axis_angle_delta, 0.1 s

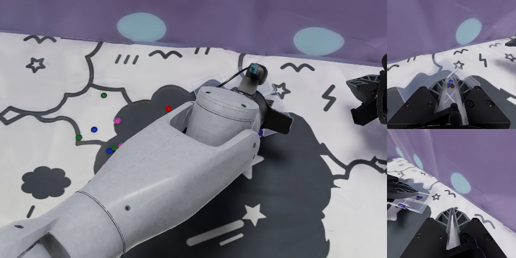R 618 -275 73, 62 48 -62, 62 -79 0, 0. L 598 -126 32, 65 -24 -72, -35 -94 0, 13. Camera 89 -54 842, 49 3 -87, 6 -100 0

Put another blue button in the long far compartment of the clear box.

right position: 0.0 0.0 0.0; rotation: 0.23 -0.65 0.72 0.1
left position: 0.0 0.2 0.1; rotation: -0.78 -0.49 0.39 0.1; gripper: 1.4
